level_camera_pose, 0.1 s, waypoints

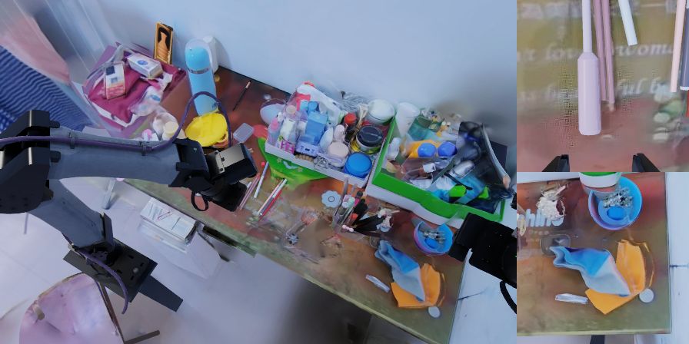R 357 487 140, 22 88 42, 87 2 -49, 90. L -65 714 342, 22 95 24, 85 -7 -52, 27. Camera 800, 0 87 50, 100 0 0
R589622285522588542587502451090 L484678336522595524585493448027

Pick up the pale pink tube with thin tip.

L485693337524593529586494450027
